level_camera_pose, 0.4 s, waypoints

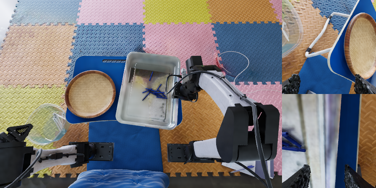R 182 687 215, -21 98 -3, 97 20 -14, 41. L -463 608 46, 23 71 67, 65 -62 43, 64. Camera 736, 0 95 32, 100 0 0
R546672304479598497597520486041 L384652261523571567565438543064

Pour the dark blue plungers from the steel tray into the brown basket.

R544677307479598502597521486020
